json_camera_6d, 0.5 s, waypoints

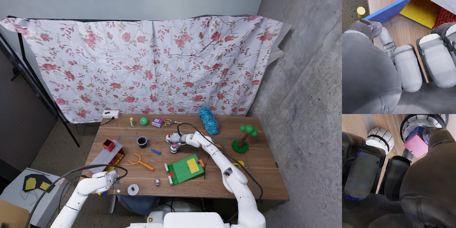R 28 250 1348, 9 59 80, 60 61 -52, 19, tips -55 -154 228, -54 -181 228, -26 -143 131, -7 -150 124, 12 -154 121. L -400 440 1048, -79 38 48, 42 -24 88, 0, tips -46 161 219, -48 166 221, -20 146 129, -1 149 124, 18 153 119. Camera 1251, 0 -66 -75
{"right": {"position": [0.028, 0.250, 1.348], "rotation": [0.793, -0.530, 0.299, 0.602, 0.608, -0.519], "gripper": 0.019, "thumb": [-0.055, -0.154, 0.228], "index": [-0.054, -0.181, 0.228], "middle": [-0.026, -0.143, 0.131], "ring": [-0.007, -0.150, 0.124], "little": [0.012, -0.154, 0.121]}, "left": {"position": [-0.400, 0.440, 1.048], "rotation": [-0.444, -0.895, -0.030, 0.418, -0.237, 0.877], "gripper": 0.000, "thumb": [-0.046, 0.161, 0.219], "index": [-0.048, 0.166, 0.221], "middle": [-0.020, 0.146, 0.129], "ring": [-0.001, 0.149, 0.124], "little": [0.018, 0.153, 0.119]}}

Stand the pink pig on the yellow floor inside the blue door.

{"right": {"position": [0.029, 0.240, 1.336], "rotation": [0.778, -0.563, 0.278, 0.615, 0.593, -0.520], "gripper": 0.000, "thumb": [-0.055, -0.153, 0.228], "index": [-0.054, -0.181, 0.228], "middle": [-0.026, -0.142, 0.131], "ring": [-0.007, -0.150, 0.124], "little": [0.012, -0.154, 0.121]}, "left": {"position": [-0.401, 0.440, 1.048], "rotation": [-0.444, -0.896, -0.030, 0.418, -0.236, 0.877], "gripper": 0.000, "thumb": [-0.046, 0.161, 0.219], "index": [-0.048, 0.166, 0.221], "middle": [-0.020, 0.146, 0.129], "ring": [-0.001, 0.149, 0.124], "little": [0.018, 0.153, 0.119]}}
